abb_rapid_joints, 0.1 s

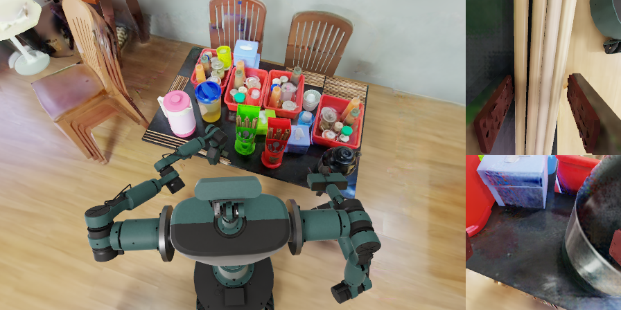R joints 70 -84 71 132 -19 -61 -158, 330 -424 168, 81 -1 -59, -1 -100 -1, 86. L joints -135 -119 142 -24 -27 71 65, 496 45 13, -3 -10 -99, -92 39 -1, 35. Camera -196 -4 1361, 47 -2 -88, -5 -100 -1
T_ROB_R: MoveAbsJ [69.8,-83.7,71.0,132.3,-19.3,-60.6,-157.8], vmax, fine, tool0;
T_ROB_R: g_MoveTo 86.0;
T_ROB_L: MoveAbsJ [-135.5,-119.5,141.8,-23.8,-26.6,71.1,65.3], vmax, fine, tool0;
T_ROB_L: g_MoveTo 35.0;

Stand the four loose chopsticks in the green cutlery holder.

T_ROB_L: g_MoveTo 32.4;
